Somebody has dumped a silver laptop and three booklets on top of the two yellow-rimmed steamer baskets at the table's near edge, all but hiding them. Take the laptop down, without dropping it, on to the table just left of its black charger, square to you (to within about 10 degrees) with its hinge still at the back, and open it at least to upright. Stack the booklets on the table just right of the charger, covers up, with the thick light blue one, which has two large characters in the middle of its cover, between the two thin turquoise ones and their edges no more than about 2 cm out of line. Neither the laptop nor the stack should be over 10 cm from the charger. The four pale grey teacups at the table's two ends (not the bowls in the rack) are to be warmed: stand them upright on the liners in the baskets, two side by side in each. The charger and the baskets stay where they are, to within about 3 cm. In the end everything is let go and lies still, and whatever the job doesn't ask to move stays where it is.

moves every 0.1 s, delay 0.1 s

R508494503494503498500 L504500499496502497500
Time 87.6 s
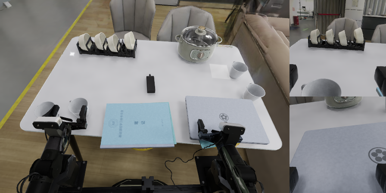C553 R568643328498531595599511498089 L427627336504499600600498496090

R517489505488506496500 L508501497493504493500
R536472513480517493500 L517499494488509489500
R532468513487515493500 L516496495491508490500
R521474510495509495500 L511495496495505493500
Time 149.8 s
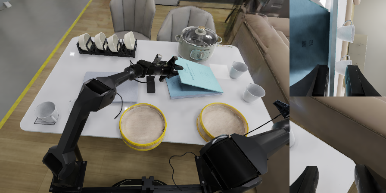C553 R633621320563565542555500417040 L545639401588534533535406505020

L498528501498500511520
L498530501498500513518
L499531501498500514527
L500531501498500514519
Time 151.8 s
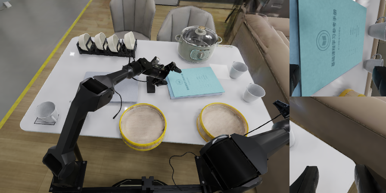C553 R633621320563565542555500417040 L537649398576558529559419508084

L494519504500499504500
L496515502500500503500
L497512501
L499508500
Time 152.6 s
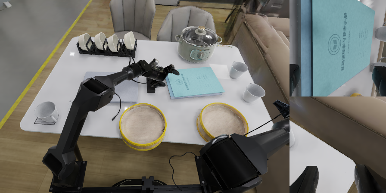C553 R633621320563565542555500417040 L536654398574561529561421509084

R498500512498495501500 L497488499
R495500523496489503500 L493477498501500501500
R491501543493481505494 L475470488505504509500
R488504557491476507494 L459465478509508515500
R486504567490474506488 L443474468511512521494
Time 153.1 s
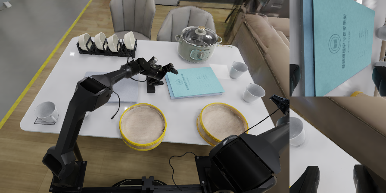C553 R631619332553569549569499428034 L529648396570565530568427503084

R484504570490473505488 L435486463511513524494
R484505570491475504488 L430497461509513524488
R483506570491476503488 L429503460508512524491
R483511568491477503488 L428505461507511524488
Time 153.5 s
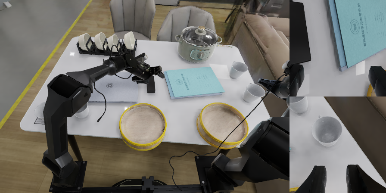C553 R627621356533577555587497451016 L507643385557577529582446484071

R483515566491478503492 L428507461506511524491
R483523563490480503495 L428509462505511523488
R482527561490482503500 L427511462505510523492
R482532556491484503496 L428512462504510523489
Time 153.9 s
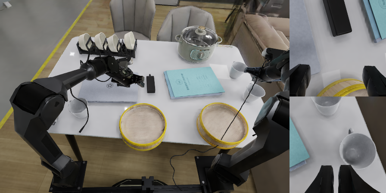C553 R624629380517583553596497473002 L483641372541586531590468469056

R484534552491485503500 L430513463504509523492
R485537548492486502500 L432514465503508522490
R485538545492487502500 L434515466502507522493
R485537543493488501500 L436515468501506522492
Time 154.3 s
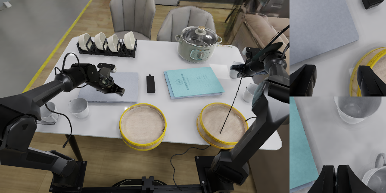C553 R621646399506589545599499488000 L460640361526590536591490459043

R486535542495489501504 L438516469500505522495
R488527535497490500500 L441516472499504521500
R489520529499491500500 L444516474499503521500
R491511515500494500500 L454515479498503518500
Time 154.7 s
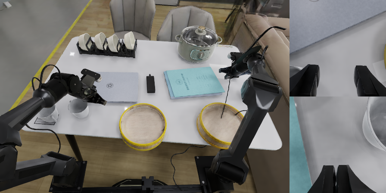C553 R618665413500592540600500499000 L442640352510591541589511455039

R493504506501496499500 L463515483496502515500
R495499501 L477515491495501511500
R496496500503499499500 L486515496494501507500
R496493498 L492515499494500505500
